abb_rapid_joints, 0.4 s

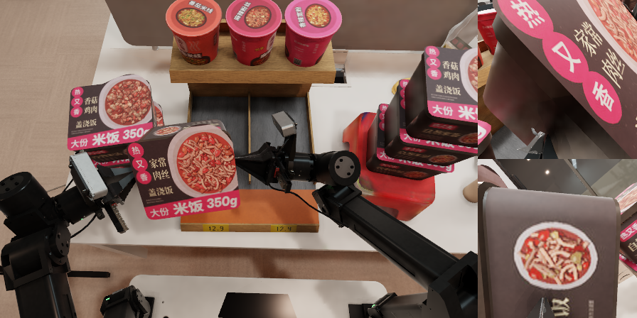R joints 34 93 60 57 -55 60, 280 57 341, -2 98 22, 74 16 -65, 0. L joints 27 52 60 -34 76 36, 257 238 345, 60 -80 -11, -80 -58 -12, 0. Camera 60 46 873, 39 1 -92, 3 -100 0
T_ROB_R: MoveAbsJ [34.1,93.1,59.8,57.3,-55.0,60.1], vmax, fine, tool0;
T_ROB_R: g_MoveTo 0.0;
T_ROB_L: MoveAbsJ [26.9,52.5,59.7,-34.5,76.4,36.3], vmax, fine, tool0;
T_ROB_L: g_MoveTo 0.0;

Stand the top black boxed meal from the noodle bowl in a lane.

T_ROB_R: MoveAbsJ [32.4,90.9,48.1,62.9,-59.2,39.6], vmax, fine, tool0;
T_ROB_L: MoveAbsJ [21.0,47.2,43.4,-17.5,79.7,49.0], vmax, fine, tool0;
